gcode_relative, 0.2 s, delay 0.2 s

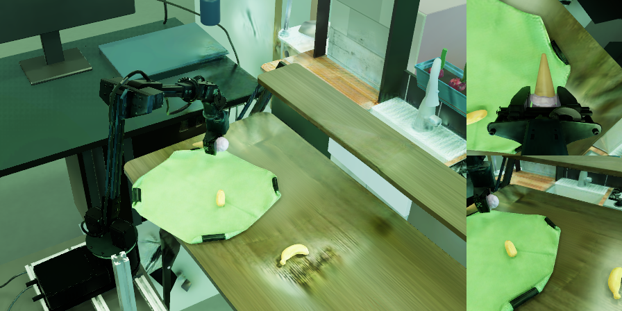R 326 167 60, 13 7 -99, 77 63 15, 40. Camera -239 -826 918, 41 67 -62, 85 -53 0

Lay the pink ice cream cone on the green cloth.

G91 G1 X-0.5 Y-1.7 Z-14.9 A0.1 B-0.2 C0.1 S0.0
